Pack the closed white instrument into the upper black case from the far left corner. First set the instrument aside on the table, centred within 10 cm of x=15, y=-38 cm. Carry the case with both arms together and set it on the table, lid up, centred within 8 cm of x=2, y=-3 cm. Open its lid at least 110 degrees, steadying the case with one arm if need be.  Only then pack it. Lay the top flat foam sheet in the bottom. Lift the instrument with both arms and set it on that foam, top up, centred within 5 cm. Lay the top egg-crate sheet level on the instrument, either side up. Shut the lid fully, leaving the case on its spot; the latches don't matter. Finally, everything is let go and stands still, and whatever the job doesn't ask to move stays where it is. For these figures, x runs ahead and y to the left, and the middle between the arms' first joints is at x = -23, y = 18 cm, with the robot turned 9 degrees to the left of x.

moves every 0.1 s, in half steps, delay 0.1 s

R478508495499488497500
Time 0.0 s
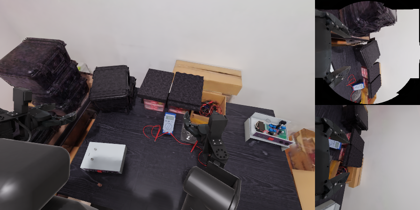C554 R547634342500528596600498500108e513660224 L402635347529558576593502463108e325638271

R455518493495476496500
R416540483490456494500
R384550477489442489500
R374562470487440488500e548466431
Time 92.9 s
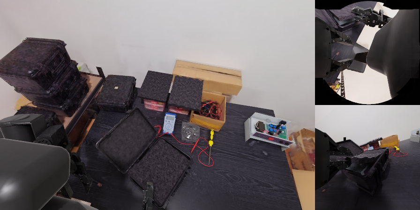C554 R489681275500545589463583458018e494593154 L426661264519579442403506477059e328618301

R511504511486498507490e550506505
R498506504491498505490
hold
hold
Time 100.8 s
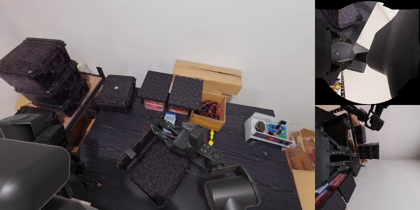C554 R499632323424516563564500577024e546626195 L426661264519579442403506477059e328618301

R589530424497500497500e454504444
R586542427497500497500e455508456
R580556431495502496500
R577566434496502494500
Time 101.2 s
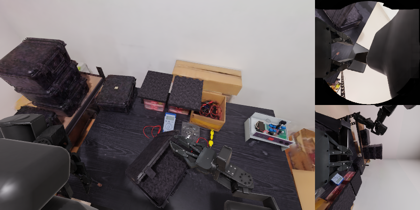C554 R519642306425522562564500577024e537626184 L426661264519579442403506477059e328618301

R570582440496500494500
R566592445495500496500
R552598457493500495500
R542602465493500495500
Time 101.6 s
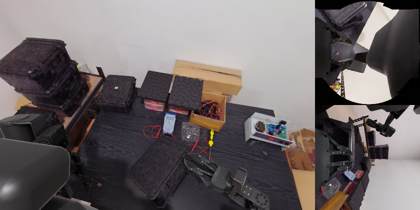C554 R532660294426528561564499577024e533628182 L426661264519579442403506477059e328618301

R530594475493500495500e487538521
R522588483495500496500e486540524
R512572492497500497500
R506566496497500497500
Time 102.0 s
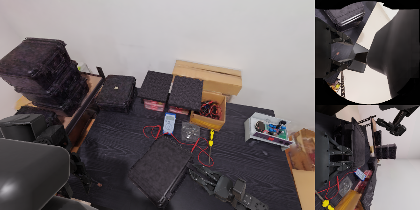C554 R538678290428533560564500577024e532634186 L426661264519579442403506477059e328618301

R501550498
R497540501499500497500
R495526502
R495514502
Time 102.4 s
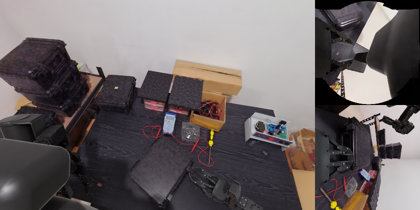C554 R539686289429536560565500576024e531637188 L426661264519579442403506477059e328618301

R495506502
R495500502
R495498502
R494498504
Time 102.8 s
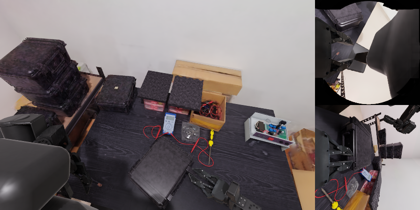C554 R539687289429536560565500576024e531637189 L426661264519579442403506477059e328618301

R494498504
R495498502
R495498502
R495498502
R495498502500498500490
R495498502
R495498502
R495498502
R495498502
R495498502500498500514
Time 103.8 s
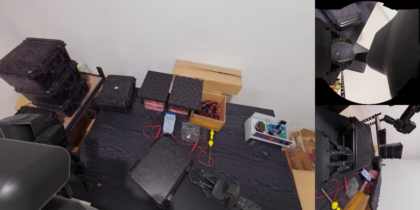C554 R539688289429536560565500576024e531637189 L426661264519579442403506477059e328618301

R495498502500498500506
R497498501
hold
hold
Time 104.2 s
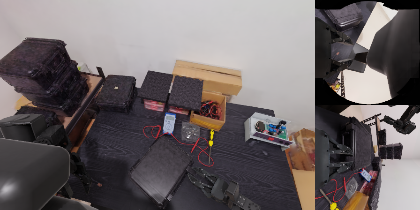C554 R538687290428536560564499577030e531637189 L426661264519579442403506477059e328618301

hold
R503498497500500500519
R504496495500500500519
R527476476500500500523
R550458458500500500513
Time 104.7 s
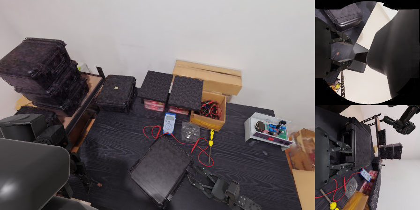C554 R539685288428535559563500577049e532636189 L426661264519579442403506477059e328618301

R558456453498502499513
R552460457498502499509
R536474469498502499508
R525486480e521468491
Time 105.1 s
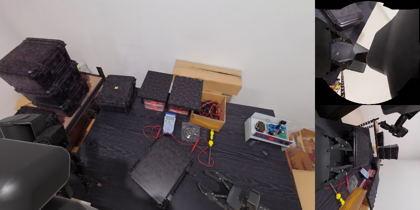C554 R549676281428535560564499577062e534632186 L426661264519579442403506477059e328618301

R511494489e517474494
R504504491
R500504496
hold
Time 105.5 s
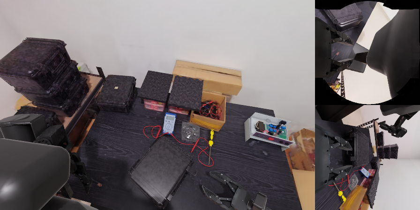C554 R551676280428535560564500577064e536629185 L426661264519579442403506477059e328618301

hold
hold
hold
hold
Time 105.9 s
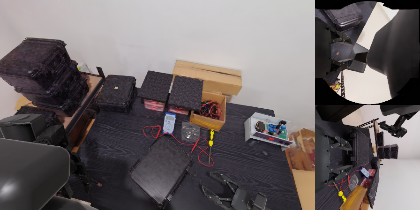C554 R551676279428536560564500577064e536629185 L426661264519579442403506477059e328618301

hold
hold
hold
hold
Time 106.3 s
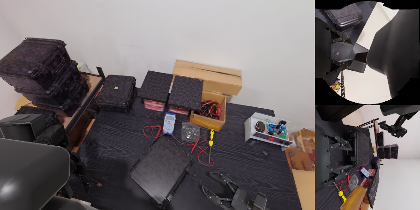C554 R551676279428536560564500577064e536629185 L426661264519579442403506477059e328618301

hold
hold
hold
hold
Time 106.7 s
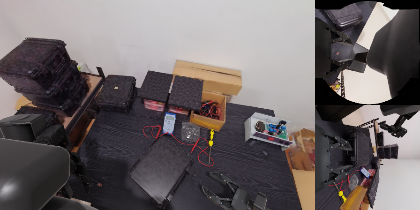C554 R551676279428536560564500577064e536629185 L426661264519579442403506477059e328618301

done
